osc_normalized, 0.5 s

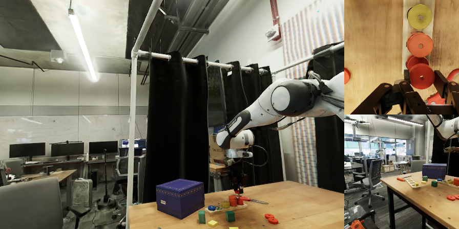R 677 -174 81, -1 2 -100, 99 -12 -1, 36. Camera -44 499 369, 91 -40 14, -40 -92 -5

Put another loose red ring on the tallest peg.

[0.003, 0.000, -0.003, 0.000, 0.000, 0.000, 0.99]
